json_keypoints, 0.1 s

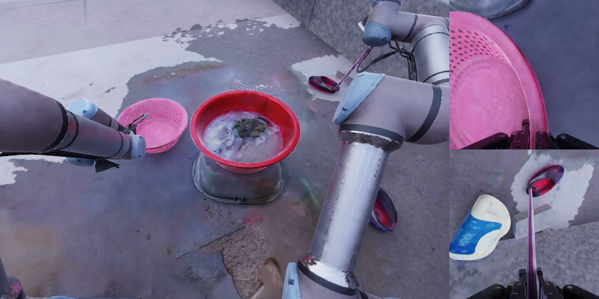R 940 -614 438, 51 -49 -71, 85 40 34, 14. L 627 387 121, 33 -15 -93, -85 38 -36, 5. Camera -2 0 883, 62 1 -78, 1 -100 -1
{"right": {"points": [879.0, -555.5, 523.6, 925.7, -620.5, 432.7, 954.3, -607.2, 444.0]}, "left": {"points": [587.2, 404.9, 233.1, 616.0, 391.3, 116.7, 637.3, 381.7, 125.8]}}

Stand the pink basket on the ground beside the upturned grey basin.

{"right": {"points": [854.5, -547.2, 537.7, 888.0, -611.5, 441.5, 906.8, -609.4, 448.8]}, "left": {"points": [495.3, 399.7, 231.1, 526.7, 385.1, 115.8, 543.9, 377.5, 123.2]}}
